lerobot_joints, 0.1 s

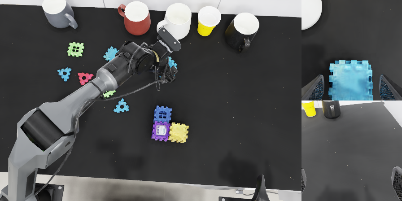R joints -4 -2 -30 -6 64 6, 97 -330 201, 89 -12 -44, -15 -99 -2, 100. L joints -39 127 -109 -4 46 12, 437 -50 65, 35 -37 -86, -74 -68 -1, 65. Camera 98 -28 798, 28 2 -96, 8 -100 0
{"right_j1.pos": -3.6, "right_j2.pos": -2.1, "right_j3.pos": -30.1, "right_j4.pos": -6.0, "right_j5.pos": 64.4, "right_j6.pos": 6.5, "right_grip.pos": 100, "left_j1.pos": -39.3, "left_j2.pos": 127.1, "left_j3.pos": -108.7, "left_j4.pos": -4.3, "left_j5.pos": 45.5, "left_j6.pos": 12.2, "left_grip.pos": 66}

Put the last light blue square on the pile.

{"right_j1.pos": -3.6, "right_j2.pos": -2.1, "right_j3.pos": -30.1, "right_j4.pos": -6.0, "right_j5.pos": 64.4, "right_j6.pos": 6.5, "right_grip.pos": 100, "left_j1.pos": -39.0, "left_j2.pos": 126.5, "left_j3.pos": -109.6, "left_j4.pos": -4.2, "left_j5.pos": 47.0, "left_j6.pos": 12.3, "left_grip.pos": 67}
